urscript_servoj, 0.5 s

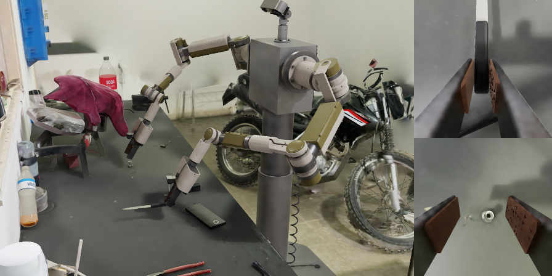R joints -19 49 -88 49 58 59, 612 -307 71, 52 0 -85, 0 -100 -1, 54. L joints 29 56 -102 -32 67 -72, 559 213 69, 52 -6 -85, -13 -99 0, 16. Camera 934 1681 874, -32 -88 -34, -94 34 0
servoj([-0.3300, 0.8527, -1.5287, 0.8502, 1.0092, 1.0327]) # right
rq_move(92) # right
servoj([0.5042, 0.9767, -1.7770, -0.5624, 1.1688, -1.2536]) # left
rq_move(206) # left

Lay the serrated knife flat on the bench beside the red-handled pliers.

servoj([-0.3352, 0.8487, -1.5307, 0.8370, 1.0091, 1.0417]) # right
rq_move(90) # right
servoj([0.5256, 0.8102, -1.7114, -0.5731, 1.0367, -1.2523]) # left
rq_move(255) # left
